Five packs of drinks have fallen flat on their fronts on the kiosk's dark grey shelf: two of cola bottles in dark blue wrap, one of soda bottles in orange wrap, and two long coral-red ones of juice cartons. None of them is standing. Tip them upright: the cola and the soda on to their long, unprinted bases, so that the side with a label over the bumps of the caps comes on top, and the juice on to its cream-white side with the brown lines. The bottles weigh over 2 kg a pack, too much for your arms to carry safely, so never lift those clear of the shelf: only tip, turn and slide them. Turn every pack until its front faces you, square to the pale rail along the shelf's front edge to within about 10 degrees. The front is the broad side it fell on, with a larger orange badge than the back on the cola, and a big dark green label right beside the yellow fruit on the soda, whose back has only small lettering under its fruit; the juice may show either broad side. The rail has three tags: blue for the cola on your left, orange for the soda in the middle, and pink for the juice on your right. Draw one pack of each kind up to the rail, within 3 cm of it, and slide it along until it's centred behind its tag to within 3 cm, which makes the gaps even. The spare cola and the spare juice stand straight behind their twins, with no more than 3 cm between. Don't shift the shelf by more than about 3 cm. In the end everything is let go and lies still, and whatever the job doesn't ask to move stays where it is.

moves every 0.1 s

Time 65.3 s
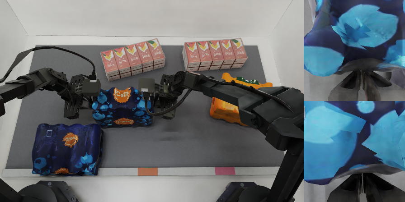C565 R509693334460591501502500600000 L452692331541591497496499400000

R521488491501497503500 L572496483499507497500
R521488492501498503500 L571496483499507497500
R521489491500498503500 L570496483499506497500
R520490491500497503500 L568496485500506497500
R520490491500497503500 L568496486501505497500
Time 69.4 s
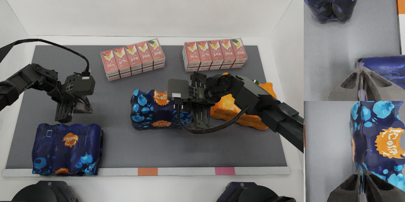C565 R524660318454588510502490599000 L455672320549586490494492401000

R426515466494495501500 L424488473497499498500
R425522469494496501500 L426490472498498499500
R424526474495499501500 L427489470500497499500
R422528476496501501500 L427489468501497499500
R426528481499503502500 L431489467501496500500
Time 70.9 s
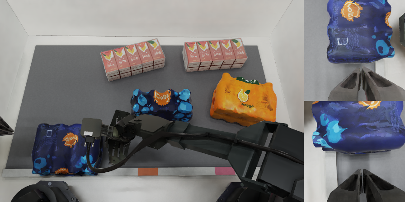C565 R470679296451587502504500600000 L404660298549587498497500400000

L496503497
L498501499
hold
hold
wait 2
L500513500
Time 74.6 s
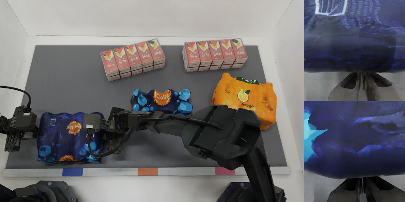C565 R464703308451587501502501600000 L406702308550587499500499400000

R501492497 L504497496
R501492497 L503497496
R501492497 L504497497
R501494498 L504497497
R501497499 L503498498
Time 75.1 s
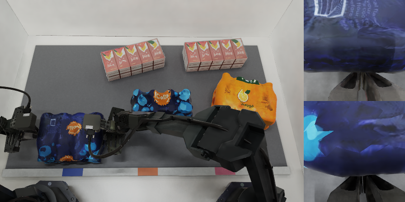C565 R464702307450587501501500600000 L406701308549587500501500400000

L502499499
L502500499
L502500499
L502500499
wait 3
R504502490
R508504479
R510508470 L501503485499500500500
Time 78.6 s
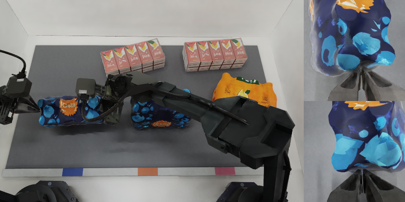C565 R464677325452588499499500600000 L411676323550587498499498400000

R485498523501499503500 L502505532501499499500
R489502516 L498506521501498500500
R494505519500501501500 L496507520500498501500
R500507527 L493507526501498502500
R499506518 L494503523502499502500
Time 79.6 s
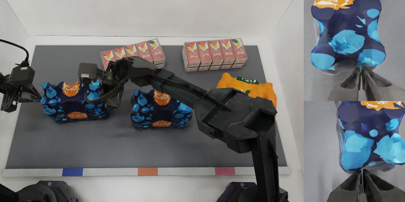C565 R463678336451587500500500600000 L410678332550587499501498400000

R499503504 L496499508
R499502502 L496499505
L497500502
L498499501
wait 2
R504510502500499500500 L495511498500498500500
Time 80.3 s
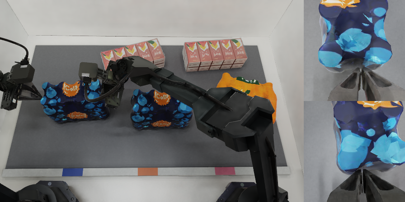C565 R463678337450587500500500600000 L410678334549587500502499400000

R510521504500497500500 L491522497500497500500
R510530504499496500500 L491531495500495499500
R511535501498495499500 L493533494499494499500
R509531499498496499500 L496527494499495499500
R508525498499497499500 L498522494499497499500
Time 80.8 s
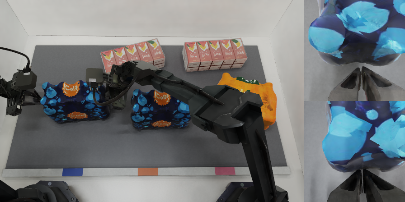C565 R465689339449586498493498600000 L407689334549587504508500400000

R490515490499496500500 L514512496499501498500
R473508482499494500500 L529505496498504497500
R465500478499492501500 L534501496497506496500
R456495470500490503500 L536499497497508496500
R459495451499491503500 L531500485497507496500
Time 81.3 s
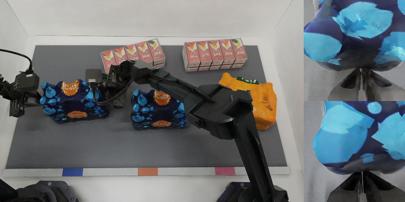C565 R464692341450587496489499599000 L408691334549587504510500400000

R460494433499491502500 L526500472497507496500
R462494421498492502500 L524500464497507495500
R462493413497491502500 L522500462496507495500
R464494406497491501500 L520500461497506495500
R467493404498492502500 L519500458497506496500
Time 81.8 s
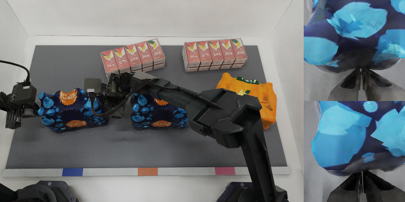C565 R464692334450587499493497600000 L408691324549587503507499400000

R470493401498492502500 L519500455497506496500
R474493401497493502500 L519500453497506496500
R476492405498493502500 L518500452497505495500
R478491409498494502500 L518500451497505495500
R480490417499495502500 L518499454497505495500
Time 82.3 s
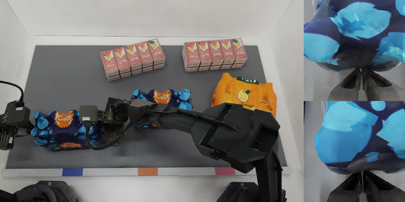C565 R463692311450587500495498600000 L407691308549587502505500400000

R482489425499495502500 L518500455496505495500
R483489436500495503500 L519500460496505494500
R485489446500496503500 L520499464495504494500
R486489456500497503500 L521500469494504494500
R488489462500497503500 L522500473494505494500
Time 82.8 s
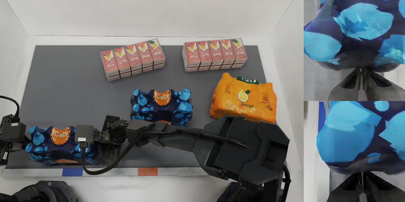C565 R462693296450587500498499600000 L406691295548588500503498400000

R491490473500497502500 L519500481495504494500
R493491482500498501500 L516500487496503495500
R499493493499500500500 L510501494498501496500
R505495501499501500500 L503501499499499498500
R504495501 L504501499
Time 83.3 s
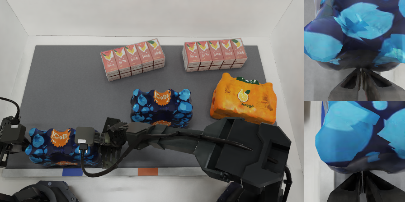C565 R463693295451587500499500600000 L406691294548588499502498400000

R503494500 L506501497498500498500
R502495499 L506501497
R503495500 L506501497
R503495500 L506501497
R503495500 L506501497
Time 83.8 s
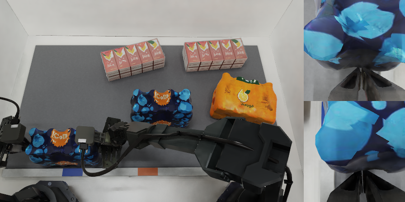C565 R463692295450587500500500600000 L406691294548588499503497400000

R502496500 L506501497
R502498499 L505501498
L505501498
R502501499 L505501498
R502502499 L506501497
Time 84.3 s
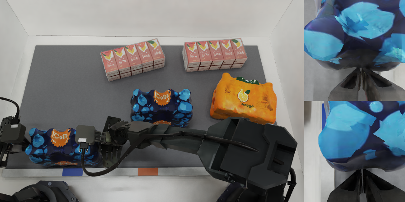C565 R463691295450587500500500600000 L406691294548588499503497400000

R501502500 L505501498
L505501498
L505501498
L505501498
L505501498
L505501498
R505495500 L501495497
R510489500 L496489497
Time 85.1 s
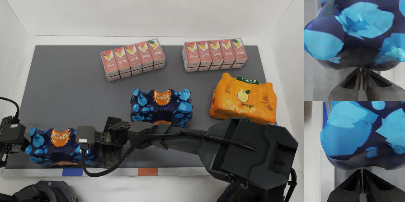C565 R464691295450587500499500600000 L406690294548588499503497400000

R522477503500497499500 L492482516502508503500
R533470508500495499500 L488477535505514509500
R548460514500493499500 L491470556508518515500
R557454517501491500500 L496465568510517518500
R566455522501492500500 L517465566509511514500
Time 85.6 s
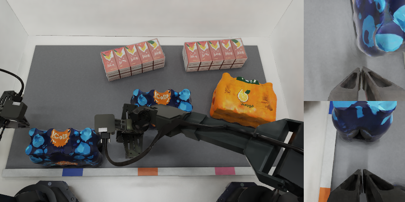C565 R481674300451587496488498599000 L404680313535594497484502401000

R570461525500495500500 L536468559507506510500
R571471528 L558475541503501503500
R571479530499500499500 L572480529501498498500
R569488531499503499500 L580484516499495494500
R567494531498504499500 L582486509498494493500
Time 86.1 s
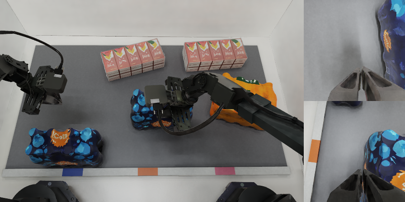C565 R512661314451587496486496599000 L433672327535593496487501401000

R567500530497506499500 L583486505498493492500
R567504531497507500500 L584486504498492492500
R562507530498507500500 L578485505500491492500
R557509530498507501500 L573484507502492493500
R545512524497505501500 L559486508503493494500
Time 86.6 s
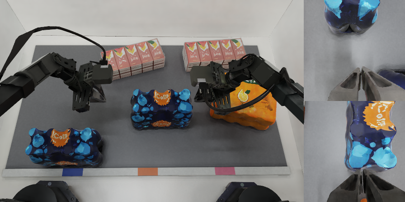C565 R540663327451587500496497600000 L468668328546589496499496400000

R537512520497504501500 L549488506503495495500
R520509512498503501500 L527492506503497497500
R507506506 L511495506503499498500
R500503503 L501496507503499499500
R499503503 L499497507
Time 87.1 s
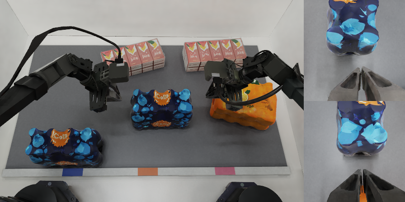C565 R548665331451587501499498600000 L478666328549587498502497400000

R498503503 L499497506
R498502502 L499497506
R499502501 L499498505
L499498504
L499498503
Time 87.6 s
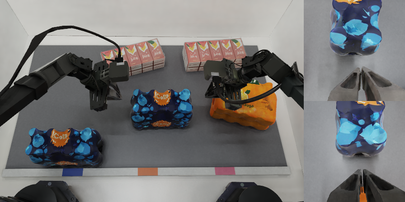C565 R547665331450587500499499600000 L478666329549587500502499400000

L499499502
hold
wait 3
R500512500 L499512500
R500525500 L499524500
R500538499 L500540498
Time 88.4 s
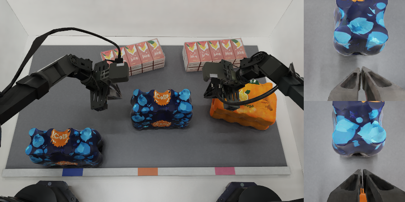C565 R547668332450587501498498600000 L478668331550587502502501400000

R500547496 L500549495497499501500
R499547495 L501549494497499501500
R498545494 L502547493
R492536494 L508538493
R487529494 L513531492
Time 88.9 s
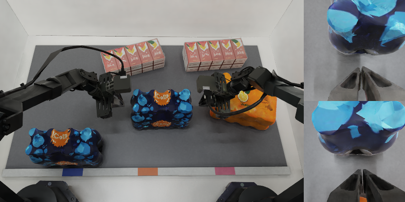C565 R547686333450587502499498600000 L478686332549587503503501400000

R487519493 L514521491
R489512492 L512514490
R479505489498496501500 L517506491498502499500
R466502486498493501500 L523503492498503499500
R458500485498491501500 L515501495499504499500
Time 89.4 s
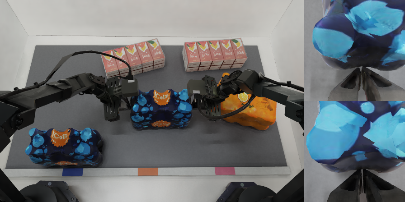C565 R540691332450587500497498600000 L483691331549587501503500400000

R453499487497491502500 L504500496499504499500
R444498485498491502500 L494498498
R439498482498491502500 L487499499499502499500
R434498480498491502500 L481499497
R432497480498492502500 L479499495
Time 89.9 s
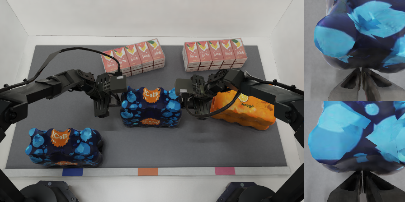C565 R530691333451587499496499600000 L473691335549587502504501400000

R430497480499493502500 L477499491498503499500
R430497480499493502500 L476499488497504499500
R430497481499493503500 L476498487497504499500
R431496481499494502500 L477498485497504498500
R432496481500494502500 L478498485498504498500
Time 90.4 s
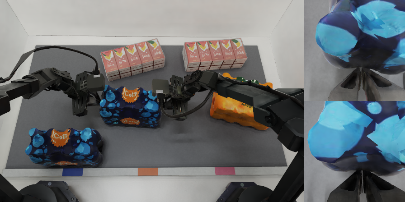C565 R512691332451587498496500600000 L455692335549587502504500400000

R433495481501494502500 L479498485497504498500
R434494481501494502500 L479498485497504498500
R434493480501494502500 L480498485497505498500
R433493478501493503500 L480498485497504498500
R433492478501494503500 L479498486497504498500
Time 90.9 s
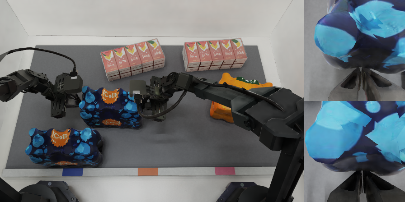C565 R497692331451587498496500600000 L440692333549587502504500400000

R433492477501494503500 L479499486497504497500
R433492476501493502500 L480499487498504497500
R433491474502493503500 L480499487497503497500
R433490474502493503500 L480499487497503497500
R434490472502493503500 L481500486497504497500
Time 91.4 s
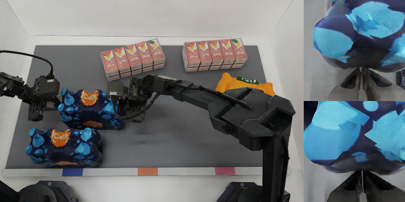C565 R479692330451587498496500600000 L422691330549587502504500400000

R434489471502493503500 L482501486497503497500
R438489469502493503500 L486501485497504497500
R441489468502493503500 L490501484496504496500
R446489466501493503500 L496502483496504496500
R450489464501494504500 L500502483496504496500
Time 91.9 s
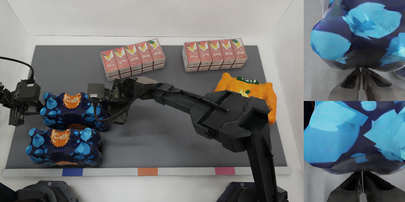C565 R466693328451587498496500600000 L409691326549587502504500400000

R456488464501494504500 L506501484497505496500
R460488464501494504500 L510501484496506496500
R469489471501495503500 L512502488496504496500
R477490478501497502500 L512502492497503497500
R489492488501500501500 L506502496498501498500
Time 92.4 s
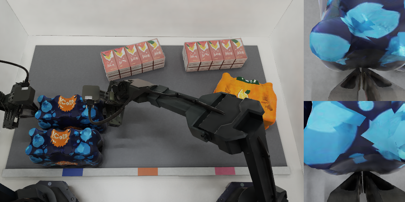C565 R463693327451587498497500600000 L406691324549587502503500400000

R500494497501502501500 L499502499499499499500
R499494496 L500501499
R498493495 L501502498
R497492495 L502501497
R497491495 L503501497
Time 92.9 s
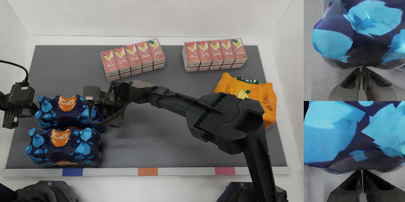C565 R464694326451587499498501600000 L406691324549587502503500400000

R496491495 L503501497
R496492497 L503501497
R496493498 L502501497
R497495499 L502501497
R497495499 L502501498
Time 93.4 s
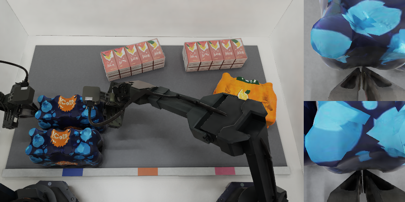C565 R464692326451587499498500600000 L406691324549587501503500400000

R497496500 L502501499
R497497499 L502501498
R497497499
R498498499
R498498500
R498498499
R498499500
R498499499
R503493499 L496494499
R508487500 L490488500
R527487509493505496540 L488483498499500505500
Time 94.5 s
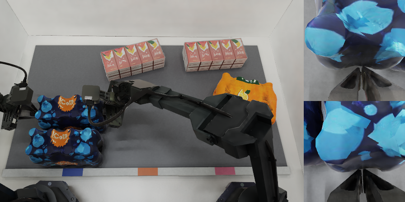C565 R464688325450587499498500600005 L406690322550586499503497400000

R545492519487511491540 L485478501499499511500
R572501534481518486540 L484473502500498515500
R589501550479524483537 L486470501500498516500
R597499552479528482524 L490469501500498515500
R598498548480528481510 L494470500500498514500
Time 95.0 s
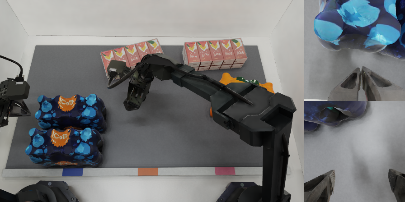C565 R490684336465593486528525593066 L401680320534594497510493401000

R598498542481528481500 L497472500500496511500
R597499539482529481500 L500474500500494509500
R599500537483530481500 L502477500500492506500
R601502535483531481500 L504478500500491505500
R602504532484531481500 L505478501501490503500
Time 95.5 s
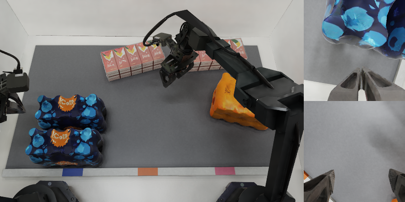C565 R525677351481595476570530564067 L402671319526597498524491403000

R603504530484532481500 L507479502501489502500
R603506527485533482500 L508480503501488501500
R604507524486534483500 L510480504501488501500
R605510521488536483500 L511480505501487500500
R606512519489536484500 L511481506502487500500
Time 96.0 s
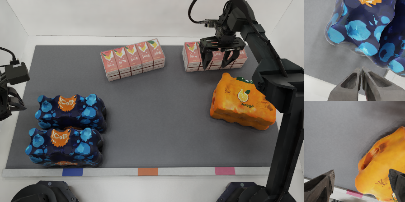C565 R562674364490594468597516518067 L406664319527596501543489410000

R601515516491534486500 L510483506502488500500
R596517512493533488500 L510484506502489501500
R581517506495528490500 L509486506502492501500
R569517503496523492500 L507488506502494501500
R547515499496514495500 L504491505502497501500
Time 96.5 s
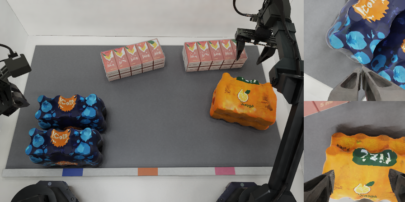C565 R591675371491594468597502478067 L410660320527596504556488418000

R530514496496507498500 L501493505503499501500
R520513494496504499500 L499495505503499501500
R518513493496504499500 L499495505
R518513493496503499500 L499496505
R518513493496503499500 L499496505
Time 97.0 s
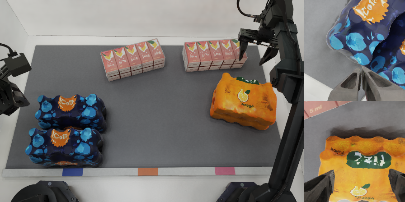C565 R593677371491594467597501475067 L410659320527596505557489419000

R515510494497503499500 L499496504
R512505496 L499497503
R506502498 L499498502
R501502499 L500498502
L499499502
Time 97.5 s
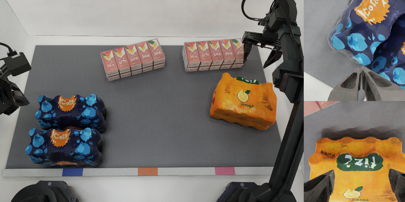C565 R597679370491593465596500473067 L410658320526596506557490418000

L500499502
hold
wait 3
R500513501
R499526501
R499537500
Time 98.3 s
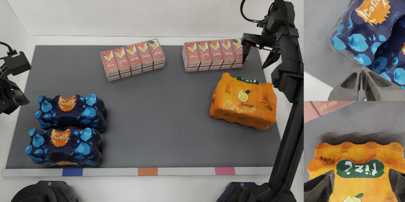C565 R597682370491594466596500473067 L410658321526596507557490418000

R498543497
R497537490
R495530484
R493518477499499501500 L511501499497499501500
R493504475499499501500 L522502498494498502500
